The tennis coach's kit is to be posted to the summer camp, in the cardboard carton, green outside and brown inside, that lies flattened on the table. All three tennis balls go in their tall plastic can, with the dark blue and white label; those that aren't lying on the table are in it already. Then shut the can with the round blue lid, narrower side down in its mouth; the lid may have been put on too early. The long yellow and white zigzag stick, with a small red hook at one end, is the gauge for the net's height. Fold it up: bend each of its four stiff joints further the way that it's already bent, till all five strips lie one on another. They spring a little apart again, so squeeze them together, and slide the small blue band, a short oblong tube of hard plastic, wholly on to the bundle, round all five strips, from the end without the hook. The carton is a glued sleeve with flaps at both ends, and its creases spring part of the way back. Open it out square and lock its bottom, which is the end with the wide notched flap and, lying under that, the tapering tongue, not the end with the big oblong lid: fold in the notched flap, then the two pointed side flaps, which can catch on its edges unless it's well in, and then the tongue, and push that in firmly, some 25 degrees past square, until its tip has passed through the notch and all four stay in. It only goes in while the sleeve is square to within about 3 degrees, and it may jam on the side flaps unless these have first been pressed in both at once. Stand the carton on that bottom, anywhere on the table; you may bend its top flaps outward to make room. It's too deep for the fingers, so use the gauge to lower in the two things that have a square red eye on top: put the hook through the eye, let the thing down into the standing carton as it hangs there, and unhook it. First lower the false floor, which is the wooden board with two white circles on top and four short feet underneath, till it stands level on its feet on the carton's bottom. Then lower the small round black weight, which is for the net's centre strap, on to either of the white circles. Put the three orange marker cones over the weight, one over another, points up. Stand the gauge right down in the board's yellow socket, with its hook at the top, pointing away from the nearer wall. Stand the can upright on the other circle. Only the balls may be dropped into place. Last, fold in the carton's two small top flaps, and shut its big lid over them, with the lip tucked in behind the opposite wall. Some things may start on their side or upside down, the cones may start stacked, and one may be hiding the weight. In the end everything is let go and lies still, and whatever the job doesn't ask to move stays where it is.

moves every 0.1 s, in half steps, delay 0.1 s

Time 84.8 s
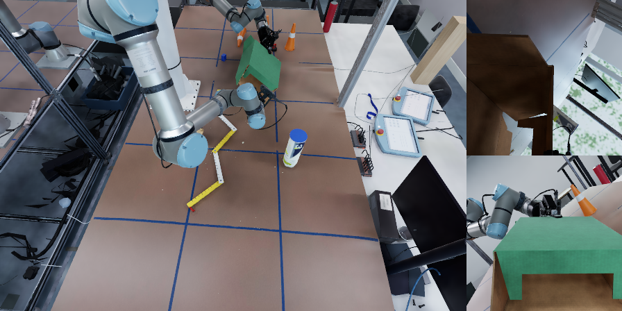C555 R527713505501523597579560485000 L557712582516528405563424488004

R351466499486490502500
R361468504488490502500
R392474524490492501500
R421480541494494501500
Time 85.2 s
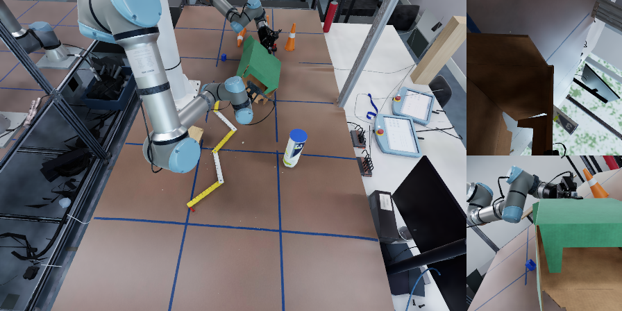C555 R510709505497528596579560485000 L557712582516527405563424488004

R454486564
R481490583
R494492581
R502494574
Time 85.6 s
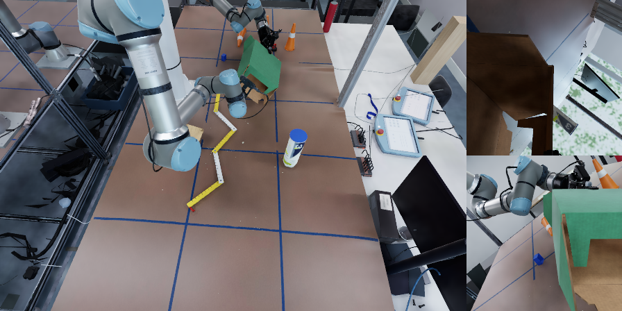C555 R504707513496529595579559485000 L557711582516527405563423488004

R513506553
R523514535
R543532523
R561544518
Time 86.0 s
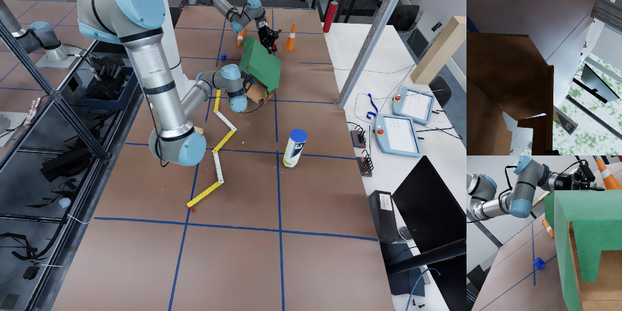C555 R506708519495530595579559485000 L557712582516527405563423488004

R574548525
R579550536
R573542549
R566536560
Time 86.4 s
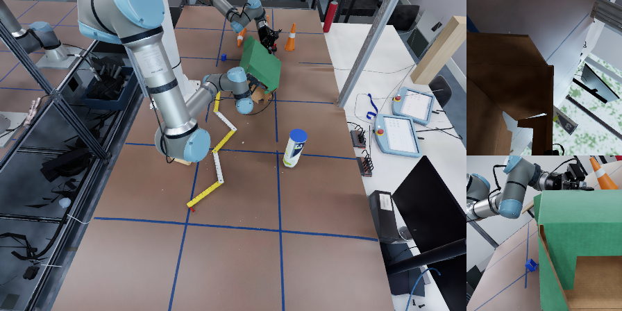C555 R515714522495530595579560485000 L557712582516527405563423488004

R552526558
R541520551
R529512537
R519506524
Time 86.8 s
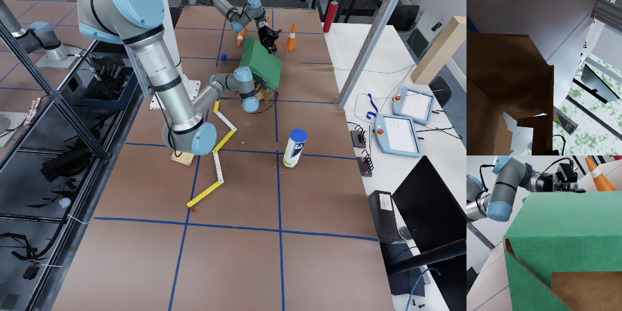C555 R520718529495530595579560485000 L557712583516527405563423488004

R512502513
R507500507
R504500503
hold
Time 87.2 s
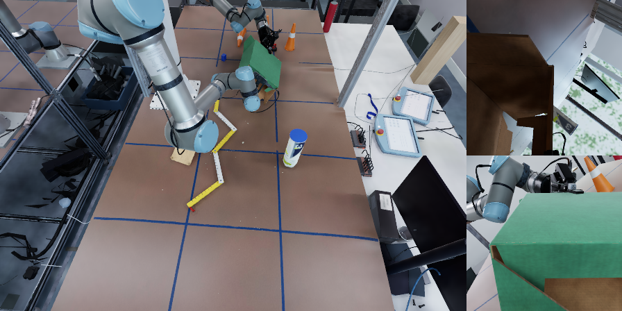C555 R521718531495530595579560485000 L557712583516527405563423488004

hold
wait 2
R500498486
R503500473
R504500441
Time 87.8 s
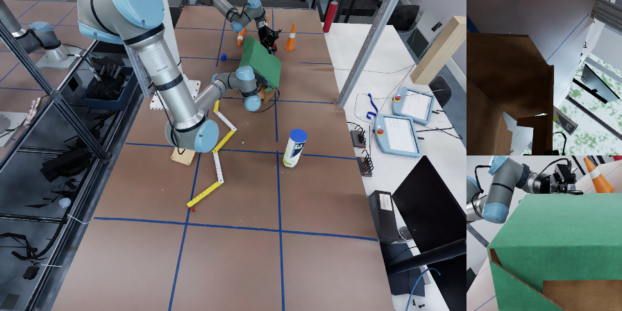C555 R522718530496529595579559485000 L557712583516527405563423488004

R507502412
R516510393498502498500
R525518380
R547538383491508489500
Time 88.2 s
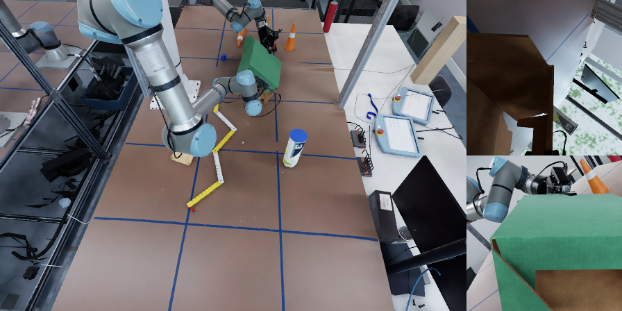C555 R524719520496530595579559485000 L557712583516527405563423488004

R566558389485514480500
R591582391478520471500
R609604391475524463500
R619610406478522467500
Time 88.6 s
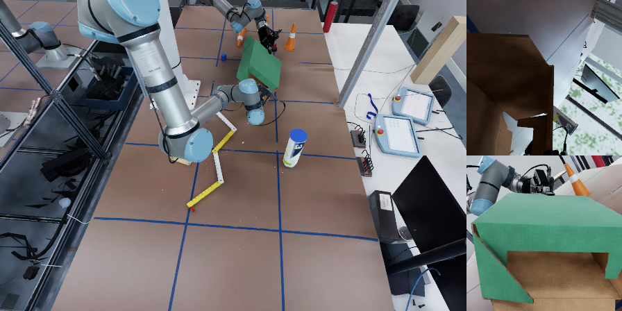C555 R532726507505535593583551477000 L557712583516528405563423488004

R621612422480518472500
R612600449488512481500
R601588471493508489500
R581566500495504495500
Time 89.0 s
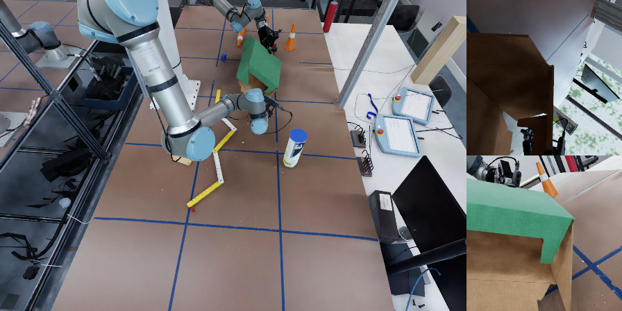C555 R547739498515541590586539467000 L557712583516528405563423488004

R566550524
R547532548
R535518568
R523510568
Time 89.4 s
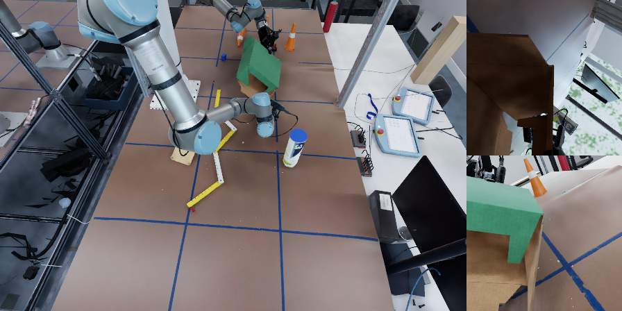C555 R555744501517542589586538466000 L557712583516528405563423488004

R512506565
R495500551
R481492541
R458478538
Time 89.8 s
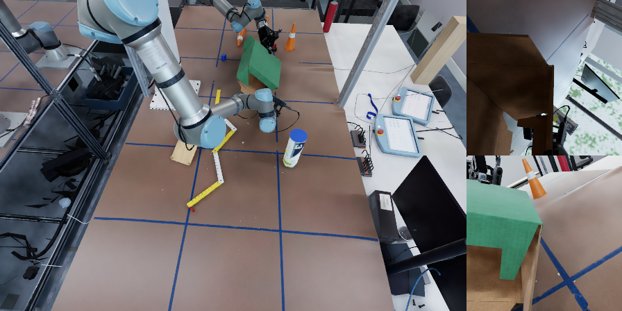C555 R556744508517542589586538466000 L557712583516528405563423488004

R441464542
R434458553
R436458563
R445464574
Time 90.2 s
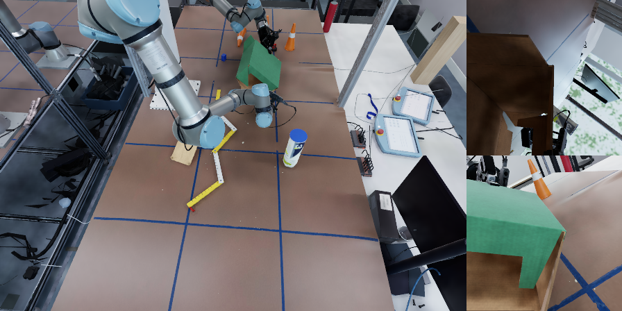C555 R551739514517542589586538466000 L557712583516528405563423488004

R456470580
R467478575
R474482566
R475486538504498503514
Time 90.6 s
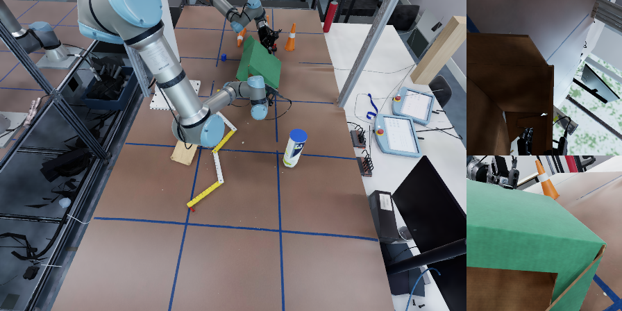C555 R546736522517542589586538465000 L557712583516528405563423488004

R473486512509496505509
R463482479516494512528
R453480452522492517528
R445476449525490521540
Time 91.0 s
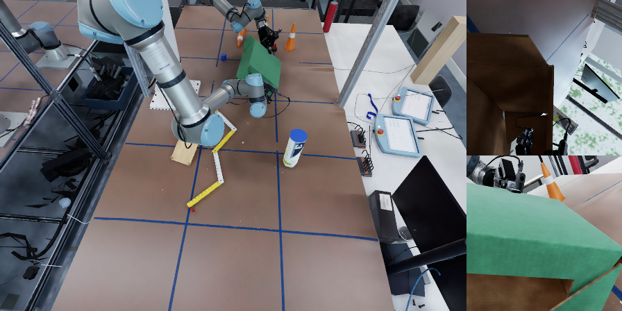C555 R543734523515539591585542469012 L557712583516528405563423488004

R445472451527490523537
R443470477529490522540
R440468504529490522540
R446472519525490519540
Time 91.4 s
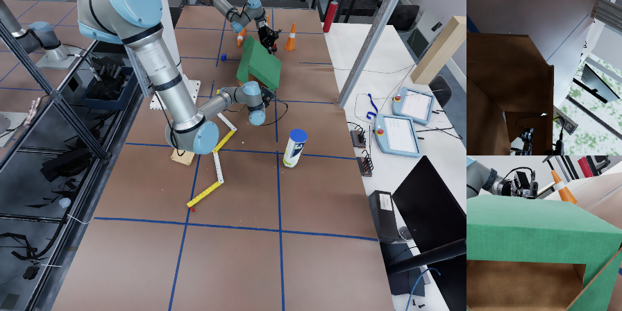C555 R537731518508529596582553477047 L557712583516528405563423488004

R451476528520492516540
R465486539513494510536
R480492545507496507527
R492498564504498503517
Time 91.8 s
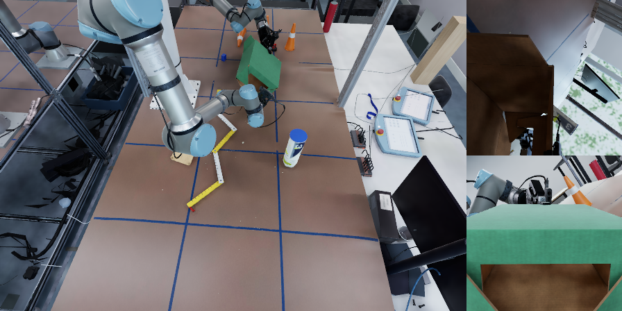C555 R533728522504521598579559484079 L557712583516528405563423488004

R500502579502498502508
R504504578
R503506572
R499504538
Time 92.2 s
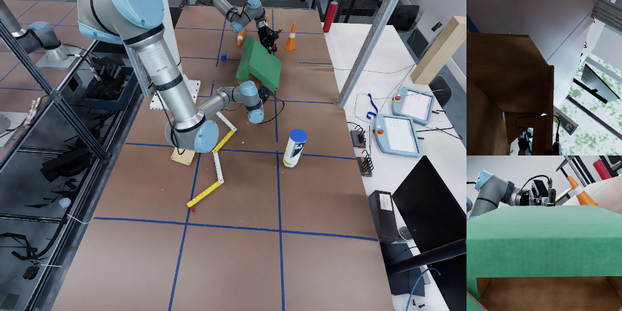C555 R533727530503520598579559485087 L557712583516528405563424488004

R495504505
R486502455
R479502416
R472498377500500500476
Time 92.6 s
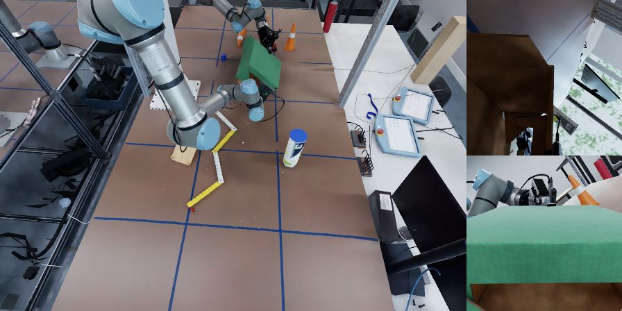C555 R533728530503520598579560485087 L557712583516528405563424488004

R469494351500500500476
R466492349500500500460
R465492355500500500460
R463500384500500500460
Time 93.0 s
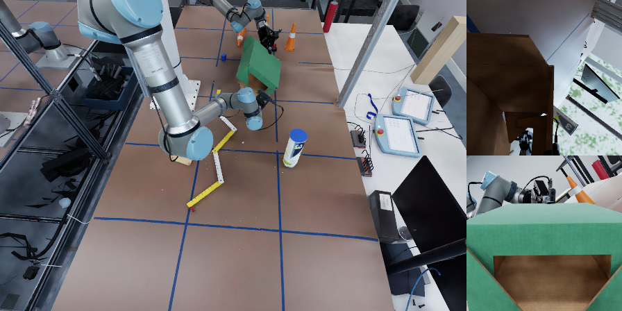C555 R530727513503520598579560485066 L557712583516528405563424488004

R460510410500500500460
R451528446500500500460
R442544471500500500460
R442548491500500500460
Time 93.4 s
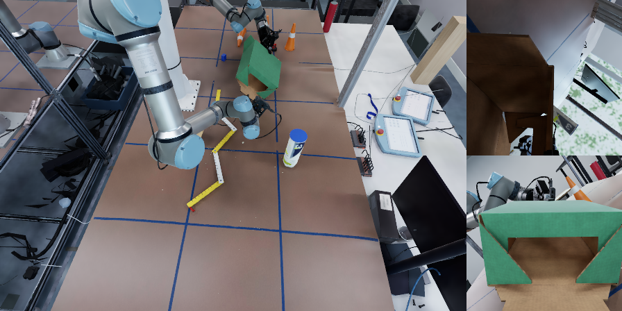C555 R525729503503520598579559485035 L557712583516528405563424488004

R446548501500498502464
R460534503500498502477
R472524502498498502486
R482516500498500500493
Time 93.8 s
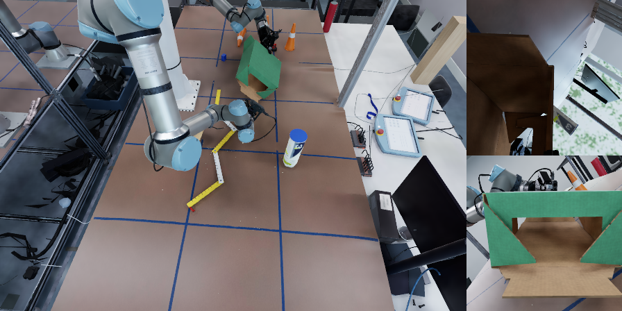C555 R520733503503520598579560486003 L557712583516528405563424488004

R488510500
R492508499
R492504501
R494502501
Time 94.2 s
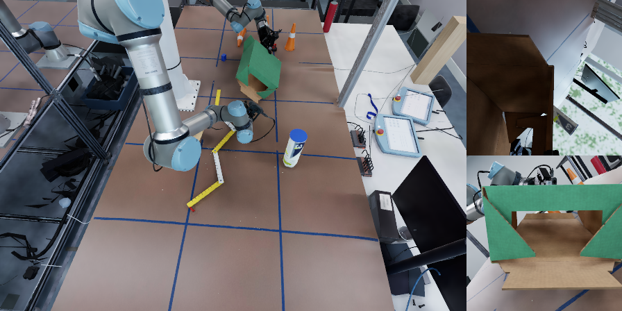C555 R519735503503521598579559485000 L557712583516528405563424488004

R496502501
hold
hold
hold
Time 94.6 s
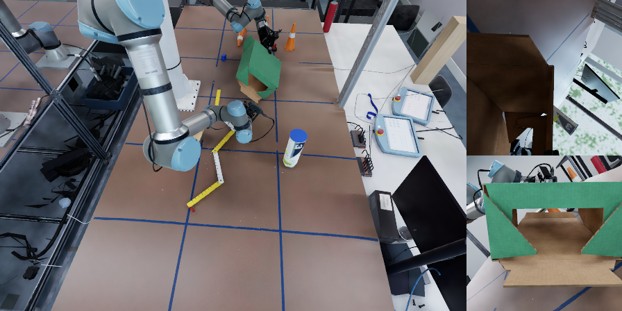C555 R518735503503521598579559485000 L557712583516528405563424488004

hold
R502500512
R503500524
R506502546
R508504563
R508504563
R507504558
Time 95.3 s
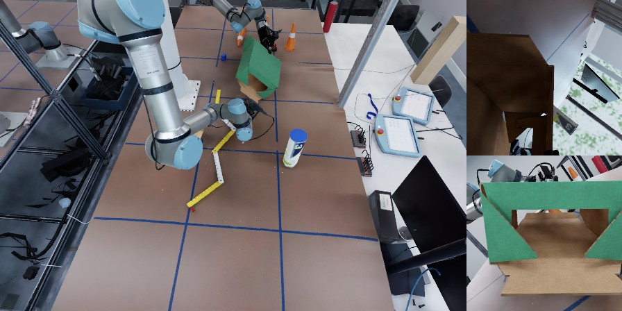C555 R519735508503521598579559485000 L557712583516528405563424488004

R516494542
R522482527
R535470518
R544458510
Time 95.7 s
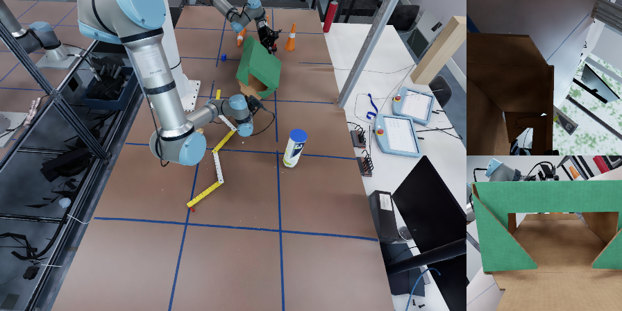C555 R520734513503521598579560485000 L557712583516528405563424488004

R554450511
R556446515
R557446523
R556446531
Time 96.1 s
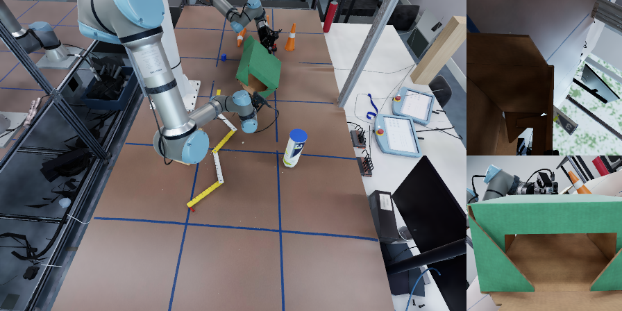C555 R526728515503521598579560485000 L557712583516528405563424488004

R554454539
R552460546
R547470548
R540478547
